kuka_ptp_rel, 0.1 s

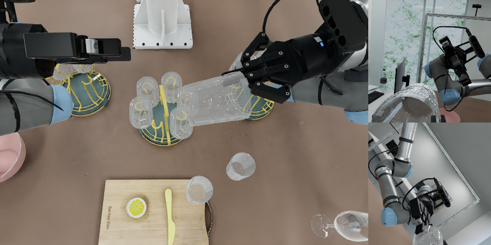R joints 61 -36 62 36 128 -5, 594 -65 539, 1 100 0, 58 -1 81, 87. L joints -60 -135 -73 -200 -125 -48, 609 99 485, 18 -97 -14, -97 -20 12, 7. Camera 834 -16 815, -40 9 -91, 7 100 7

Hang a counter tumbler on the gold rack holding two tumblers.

R: GRIP(87.6)
L: PTP_REL {A1 0.30, A2 -0.25, A3 -0.08, A4 -0.43, A5 0.26, A6 0.55}
L: GRIP(0.0)
